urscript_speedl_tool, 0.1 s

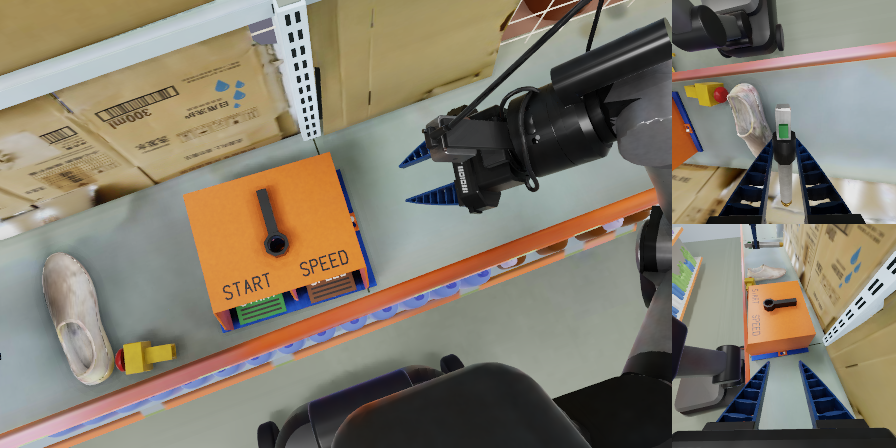R 98 654 179, -70 71 -12, -16 0 99, 42. L -476 740 -45, 17 98 1, -94 17 -28, 28. Camera 846, 0 98 19, 100 0 0

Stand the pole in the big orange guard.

speedl(in_tool([0.000, 0.000, 0.000, 0.00, 0.00, 0.00]), a=5) # right
rq_move(150) # right
speedl(in_tool([-0.003, -0.008, -0.008, 0.07, 0.00, -0.02]), a=5) # left
rq_move(255) # left
